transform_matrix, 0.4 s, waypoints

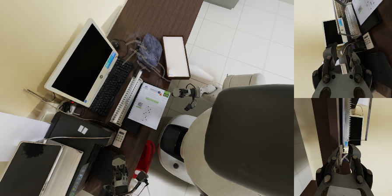R 214 -262 22, 89 46 0, 0 -1 100, 26. L 347 205 248, 47 -82 -34, -32 21 -93, 32. Camera 275 53 960, 10 -23 -97, -92 -39 0
right matrix: -0.461 0.003 0.887 0.214 0.887 -0.011 0.461 -0.262 0.012 1.000 0.002 0.022; gripper: 0.026
left matrix: -0.825 -0.318 0.467 0.347 -0.541 0.206 -0.815 0.205 0.163 -0.925 -0.342 0.248; gripper: 0.032

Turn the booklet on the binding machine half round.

right matrix: -0.460 0.002 0.888 0.246 0.888 -0.015 0.460 -0.245 0.014 1.000 0.005 0.022; gripper: 0.025
left matrix: -0.825 -0.318 0.468 0.347 -0.542 0.206 -0.815 0.205 0.163 -0.925 -0.342 0.248; gripper: 0.030
